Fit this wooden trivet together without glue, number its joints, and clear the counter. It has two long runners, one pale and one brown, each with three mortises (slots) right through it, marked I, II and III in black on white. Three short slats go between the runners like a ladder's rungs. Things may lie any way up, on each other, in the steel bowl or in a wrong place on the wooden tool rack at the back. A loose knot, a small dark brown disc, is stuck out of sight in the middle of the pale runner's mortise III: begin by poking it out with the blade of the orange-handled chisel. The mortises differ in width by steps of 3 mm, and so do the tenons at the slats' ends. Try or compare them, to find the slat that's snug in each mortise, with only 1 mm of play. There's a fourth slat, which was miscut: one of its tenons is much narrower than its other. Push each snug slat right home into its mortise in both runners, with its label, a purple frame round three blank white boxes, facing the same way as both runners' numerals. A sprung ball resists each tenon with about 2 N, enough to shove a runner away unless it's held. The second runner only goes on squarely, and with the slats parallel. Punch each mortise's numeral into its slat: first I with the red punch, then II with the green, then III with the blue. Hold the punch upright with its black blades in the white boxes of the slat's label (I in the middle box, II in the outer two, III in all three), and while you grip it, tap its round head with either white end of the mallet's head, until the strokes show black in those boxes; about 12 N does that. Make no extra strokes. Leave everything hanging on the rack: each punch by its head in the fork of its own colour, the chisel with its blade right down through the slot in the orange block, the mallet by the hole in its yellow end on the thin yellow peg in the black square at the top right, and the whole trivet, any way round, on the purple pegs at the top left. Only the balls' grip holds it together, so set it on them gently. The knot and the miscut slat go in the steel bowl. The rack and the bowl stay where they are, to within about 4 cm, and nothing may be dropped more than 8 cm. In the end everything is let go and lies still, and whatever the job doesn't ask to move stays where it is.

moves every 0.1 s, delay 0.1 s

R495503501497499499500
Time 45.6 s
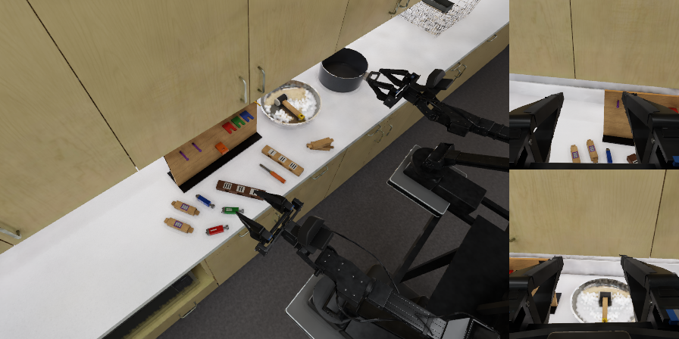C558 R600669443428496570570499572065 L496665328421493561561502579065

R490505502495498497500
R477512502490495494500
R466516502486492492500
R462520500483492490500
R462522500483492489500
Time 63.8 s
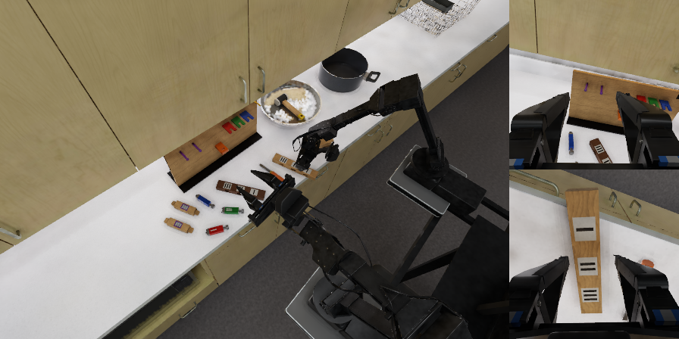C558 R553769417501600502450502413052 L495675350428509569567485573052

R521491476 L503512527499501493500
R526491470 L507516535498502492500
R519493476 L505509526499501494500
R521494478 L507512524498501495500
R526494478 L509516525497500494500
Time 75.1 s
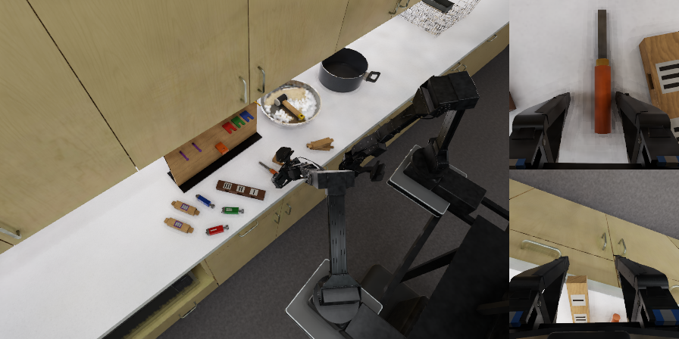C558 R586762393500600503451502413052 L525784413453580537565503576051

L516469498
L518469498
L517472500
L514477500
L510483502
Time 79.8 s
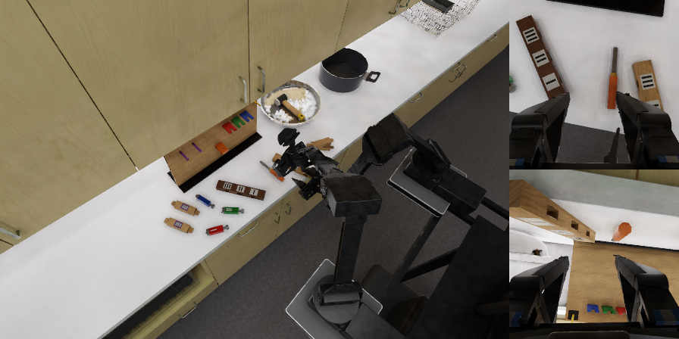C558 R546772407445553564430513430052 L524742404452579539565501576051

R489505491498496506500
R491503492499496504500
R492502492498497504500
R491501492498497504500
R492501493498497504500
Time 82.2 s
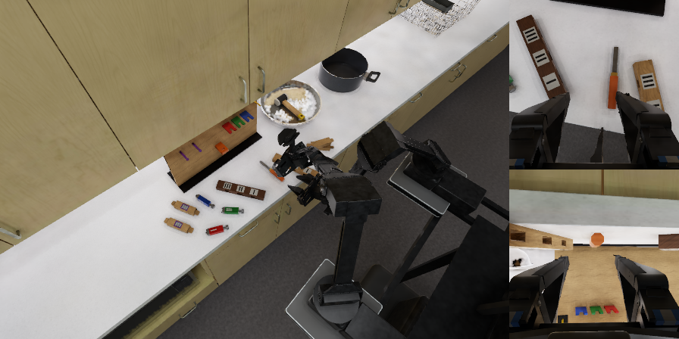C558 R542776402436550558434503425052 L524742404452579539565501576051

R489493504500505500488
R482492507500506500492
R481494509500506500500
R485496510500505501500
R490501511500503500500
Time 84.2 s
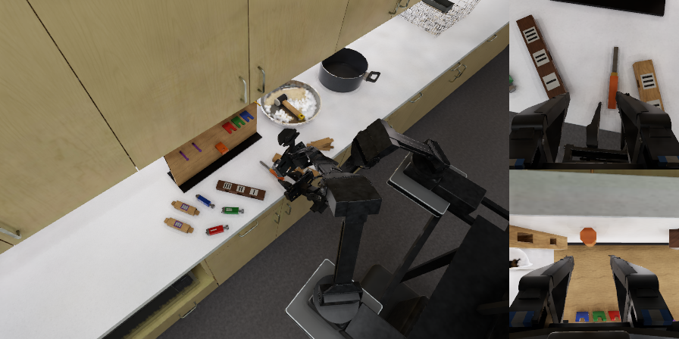C558 R531776408440550562429503429041 L524742404452579539565502576051

R501502501500500500466
R501501500500500500479
hold
hold
hold
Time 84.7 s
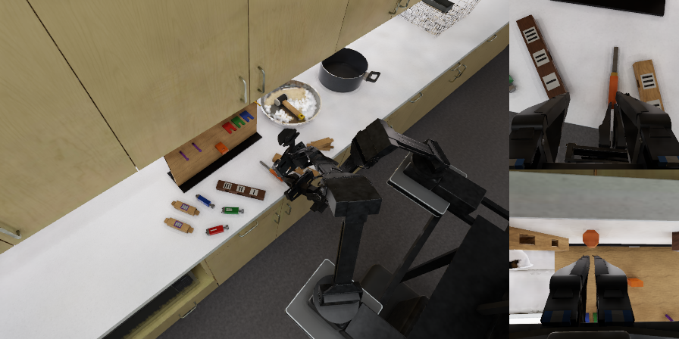C558 R531777408440550562429503429005 L524742404452579539565502576051

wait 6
R500500500500500500536
R500500500500500500536
R500500500500500500524
R500500500500500500506
hold
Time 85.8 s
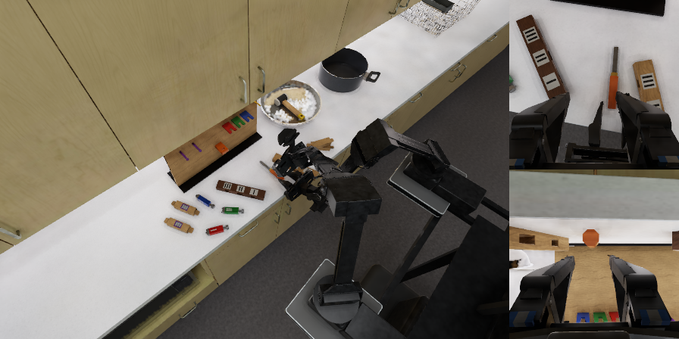C558 R531777408440550562429503429039 L524742404452579539565502576051

hold
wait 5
R503497497500500500513
R506495494500500500512
R511490489500500500507
R511486484
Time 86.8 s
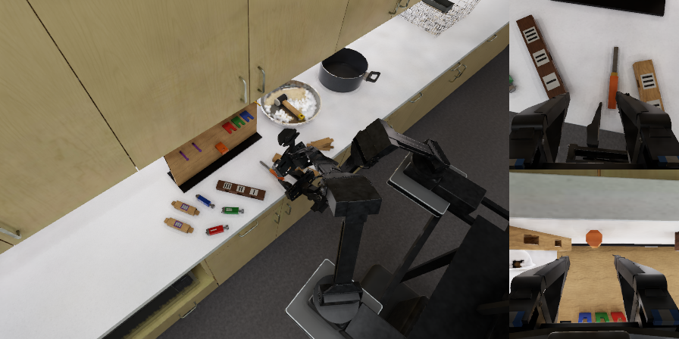C558 R532776408441550563428503430051 L524742404452579539565502576051

R508488485
R507489487
R508490490
R508491490
R506492490
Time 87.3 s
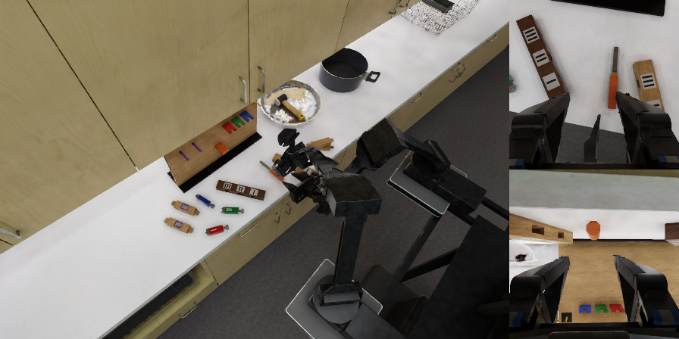C558 R536773404440550563429503430051 L524742404452579539565502576051

R505493493
R505492492
R507491491
R505492492
R503495493
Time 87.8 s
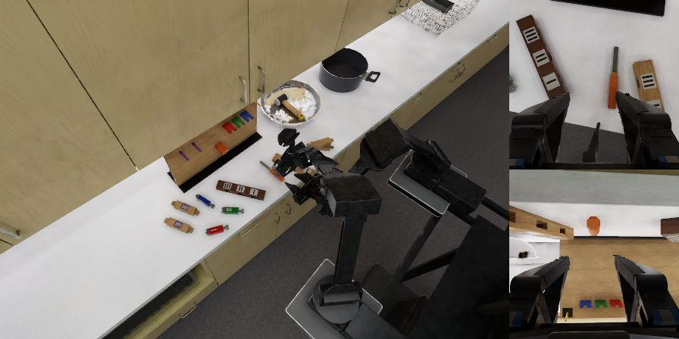C558 R539771401440550563429503430051 L524742404452579539565502576051

R502496497
R501497497
R500497497
R500497497
R500498497
R500499498
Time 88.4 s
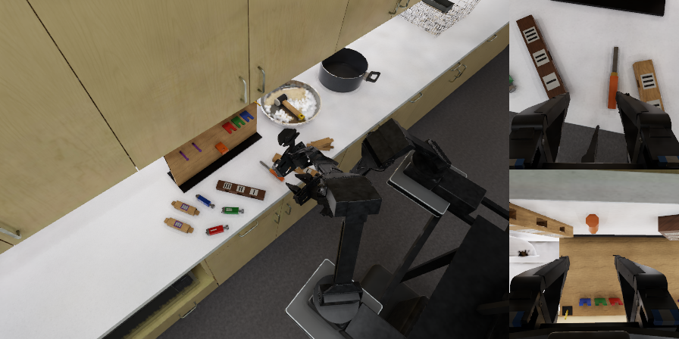C558 R539770401440550563429503430051 L524742404452579539565502576051

hold
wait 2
R514500498 L501510504
R528501496 L502520507500501501500
R534501496 L505531510500503501500
R532500496 L508535513501504501500
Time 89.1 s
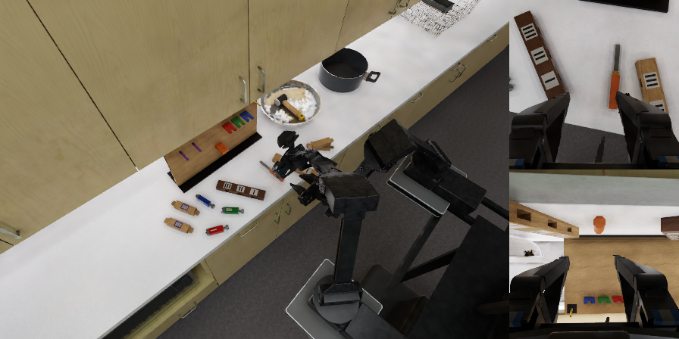C558 R545770400440550563429502430051 L523747404452579538565502576051

R527499499 L509533513501504501500
R517500501 L511532512500505501500
R508501501 L512528511501505500500
R503501501 L512525509501504500500
R502502501 L510520507500503500500
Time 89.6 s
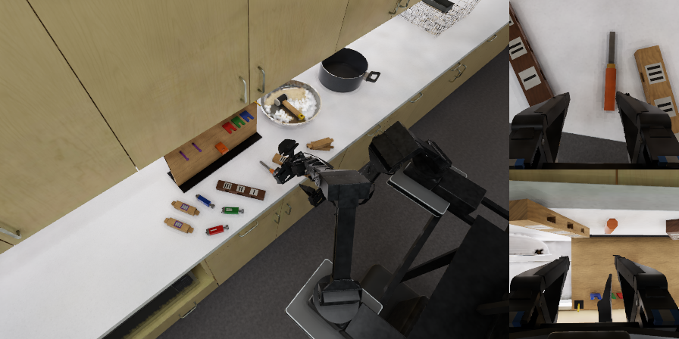C558 R553769399440549562429502430051 L526763407454579541568502573051

R501501501 L509514506500503500500
R502501501 L509511506
R502502501 L508509506
R501502501 L508508505501502500500
R501502501 L507506505
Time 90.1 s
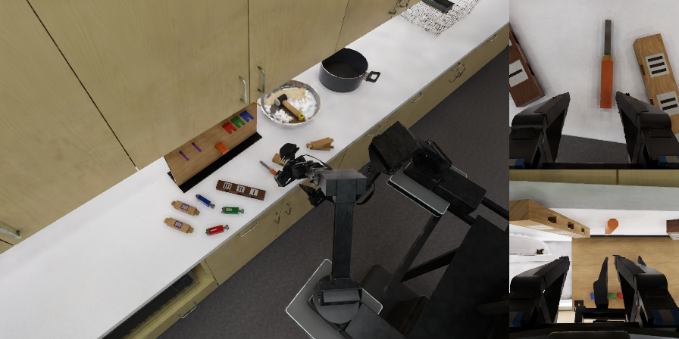C558 R553769399440549562429502430051 L528769408455579541569502572051

R501502501 L507506505
L506507504500502500500
L507505505
L506502505
L506499505
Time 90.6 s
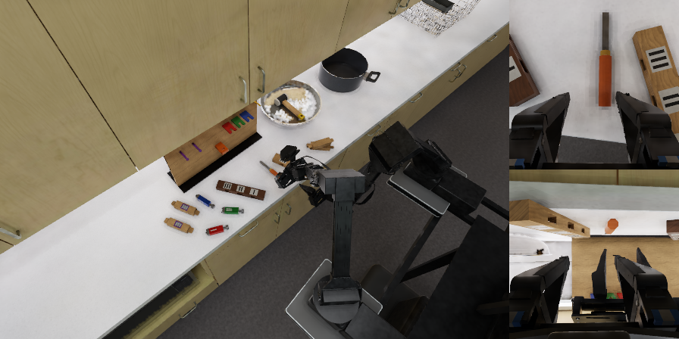C558 R553769399440550562429502430051 L528772408455580541570503571051

L506498505
L505499504
L505499504
L505498504
L504498503
L501499502
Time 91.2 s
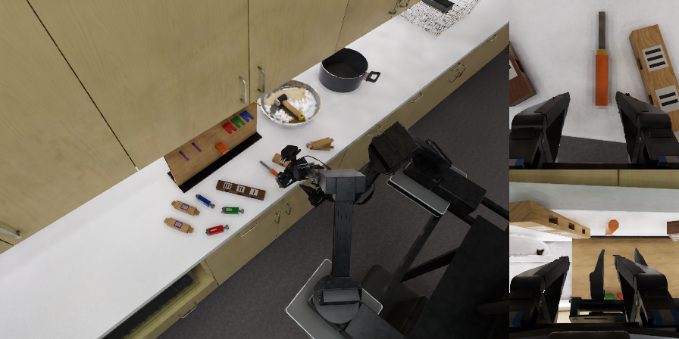C558 R553769399440550563429503430051 L530772409456579542571502570051

hold
hold
hold
hold
L497504505500500499479
L496509510500500500479
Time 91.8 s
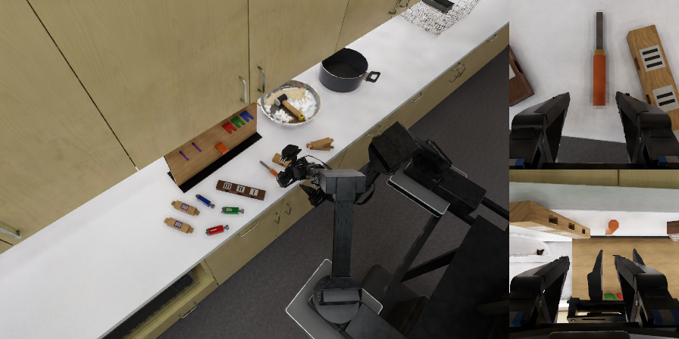C558 R553769399440550563429503430051 L530772410456579542571502570043

L493513515500500500488
L490515515
L489512512
L488511508
L489510506
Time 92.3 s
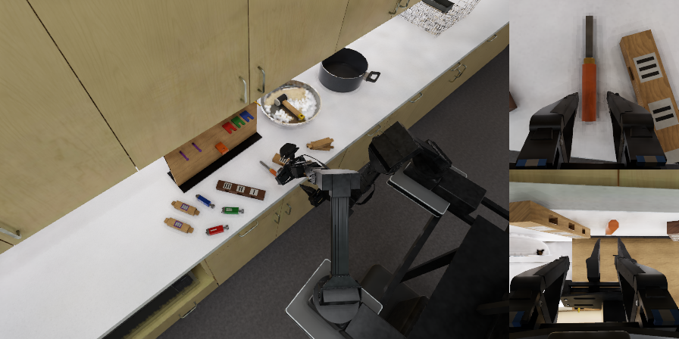C558 R553769399440550563429503430051 L529778415456579542571502570031

L490509505
L491507504
L492505504
L492505504
L492504504
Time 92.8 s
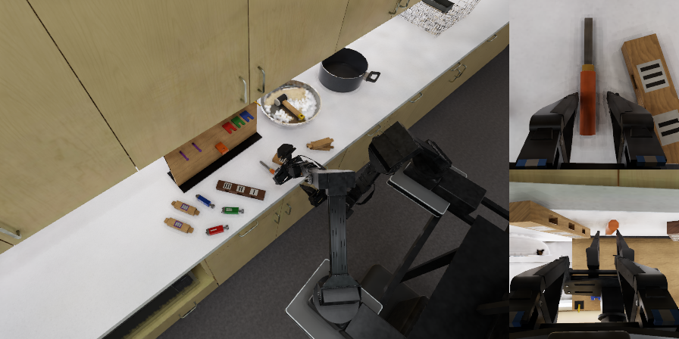C558 R553769399440550563429503430051 L527782417456579542571502570031

L491505503
L493503502
L493501500
L495500500
L496499500
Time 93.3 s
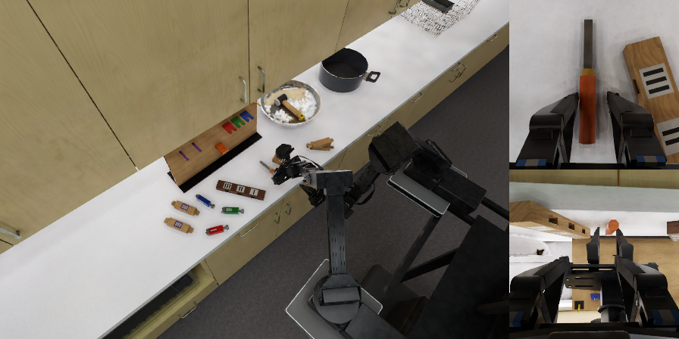C558 R553769399440550563429503430051 L525784418456579542571502570031

L496498500
L495498500
L496498500
L497498501501500500476
L499498501501500500476
L500498501500500500487
L500499500500499500490
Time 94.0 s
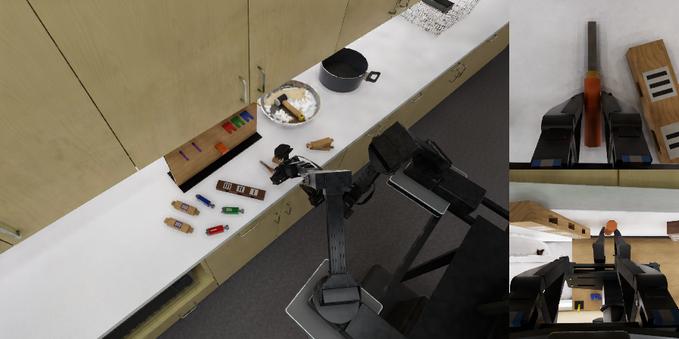C558 R553769399440550563429503430051 L524784418456579542571502570018

L500499500500499500490
L500499500500500500490
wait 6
L500493500
L500487501
L499475502501501500490
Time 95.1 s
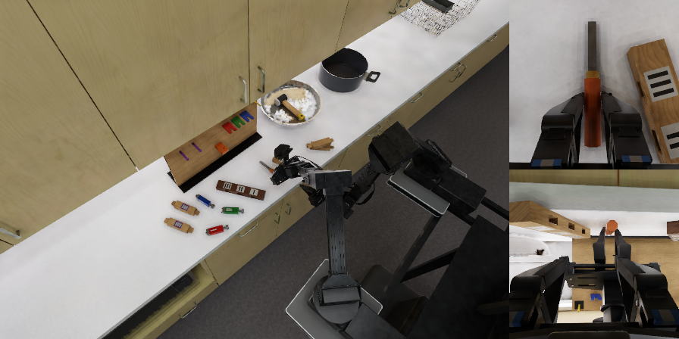C558 R553769399440550563429503430051 L524783418456580542571502571018

L498467502501502500490
L494470505501507501490
L491477508502512501490
R499502501496502500514 L489486509501518501490
R499505502493503499514 L488492509501522502490
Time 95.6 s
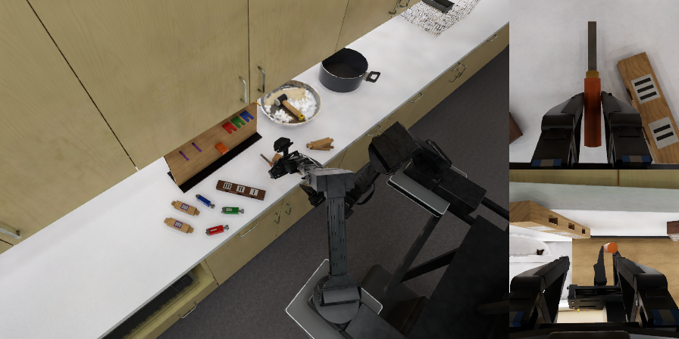C558 R553770399440550562429503430053 L523774420461579547578502562018

R498508503488506499509 L490493508501523502490
R495508504484508500500 L491494505501524502490
R493508504480510500500 L493495502500524501490
R492508503479510500500 L494496499499524502490
R491507502478510501500 L496496496499524501490
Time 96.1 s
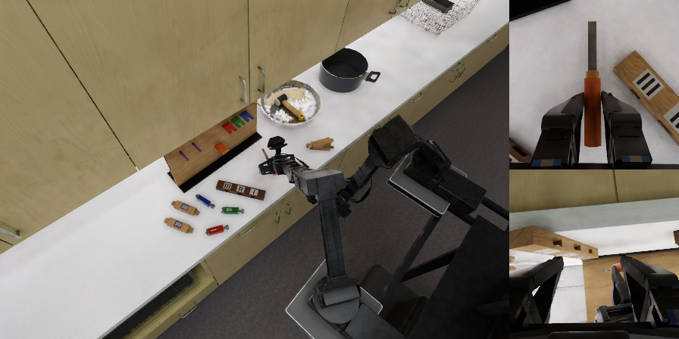C558 R553775400449566555421489440064 L518773422480578559596504527018

R491506501478510501500 L497497494499523501490
R491504500478511501500 L497496491499524501490
R491502499478511501500 L499497488498524501490
R490499498478510501500 L499498483498524500490
R490497498479510501500 L500499481498524499490
